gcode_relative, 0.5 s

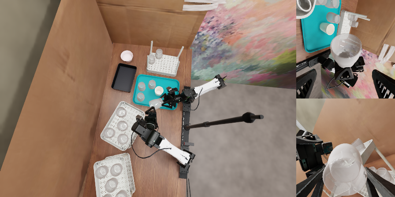R 251 -131 327, 90 38 23, 43 -63 -65, 59. L 295 -41 373, -12 -85 -52, 19 -53 83, 90. Camera 314 125 1310, 3 -27 -96, -99 -11 0

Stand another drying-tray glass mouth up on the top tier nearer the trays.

T1 G91 G1 X-0.2 Y0.3 Z0.7 A0.0 B0.0 C0.0 S40.6
T2 G91 G1 X4.4 Y-17.8 Z-7.9 A0.2 B-0.2 C-1.5 S90.2
